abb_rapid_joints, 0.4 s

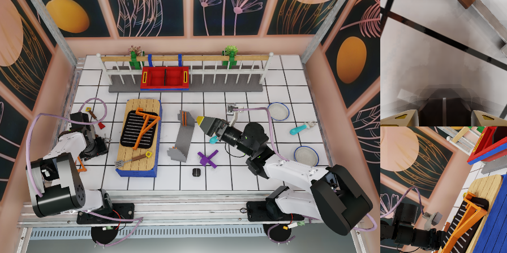R joints 35 67 20 47 -19 56, 264 -53 213, 59 81 -2, 44 -34 -83, 93. L joints 15 79 36 -33 -2 -8, 238 374 19, 22 10 -97, 39 -92 0, 31. Camera -164 1 945, 48 0 -88, -1 -100 0
T_ROB_R: MoveAbsJ [35.1,67.3,20.2,46.6,-18.6,55.6], vmax, fine, tool0;
T_ROB_R: g_MoveTo 92.9;
T_ROB_L: MoveAbsJ [14.5,78.9,36.3,-33.3,-1.9,-8.1], vmax, fine, tool0;
T_ROB_L: g_MoveTo 31.2;

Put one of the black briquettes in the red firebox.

T_ROB_R: g_MoveTo 93.0;
T_ROB_L: MoveAbsJ [11.5,76.2,49.3,-48.1,-1.7,-6.6], vmax, fine, tool0;
T_ROB_L: g_MoveTo 18.2;
